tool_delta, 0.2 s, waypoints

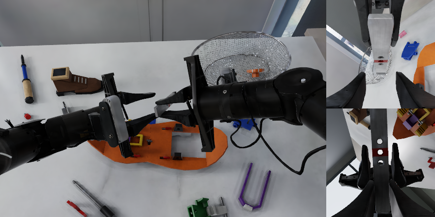R 5 410 277, -84 49 23, 20 68 -70, 18. L -26 449 307, 86 21 47, 20 71 -67, 38. Camera 643, 0 83 56, 100 0 0

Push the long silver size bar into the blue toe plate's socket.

R500500500500500500482 L502501500500502500499
